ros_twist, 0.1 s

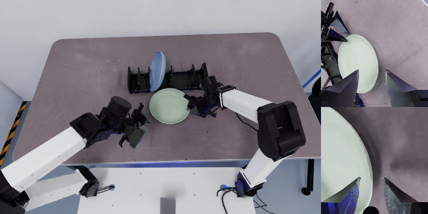R 331 -114 35, 18 45 -88, -33 -81 -48, 30. L 202 78 160, 32 -57 -76, -59 51 -63, 35. Camera -87 6 818, 49 2 -87, 1 -100 -2

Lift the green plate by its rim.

right_twist: {linear: {x: 0.006, y: 0.013, z: -0.022}, angular: {x: 0.00, y: 0.00, z: 0.00}}
right_gripper: {position: 0.031}
left_twist: {linear: {x: 0.000, y: 0.000, z: 0.000}, angular: {x: 0.00, y: 0.00, z: 0.00}}
left_gripper: {position: 0.035}
